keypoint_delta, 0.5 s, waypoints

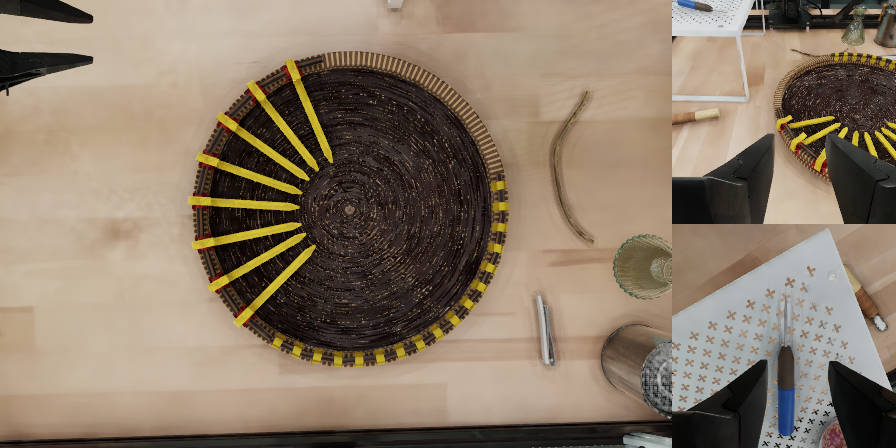R 124 481 278, -10 99 4, -87 -11 48, 31. L -195 497 139, 90 43 0, 0 0 -100, 27. Camera 701, 1 100 0, 100 -1 0

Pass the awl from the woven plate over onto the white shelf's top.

done
